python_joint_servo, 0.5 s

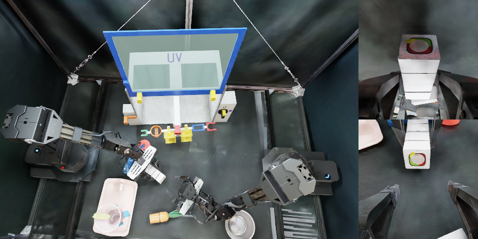R joints 30 31 25 81 -54 -38, -89 22 43, 46 78 -43, 86 -50 1, 61. L joints 2 4 46 -45 21 -107, -48 101 43, -24 -42 -87, 85 -53 2, 36. Camera -192 -4 1000, 39 2 -92, 6 -100 1
right.servo_j([0.523, 0.536, 0.440, 1.405, -0.946, -0.657])
right.gripper.move(0.061)
left.servo_j([0.041, 0.068, 0.795, -0.780, 0.365, -1.862])
left.gripper.move(0.036)

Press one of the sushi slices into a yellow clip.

right.servo_j([0.522, 0.525, 0.440, 1.400, -0.947, -0.655])
right.gripper.move(0.062)
left.servo_j([0.044, 0.132, 0.809, -0.946, 0.316, -1.724])
left.gripper.move(0.000)
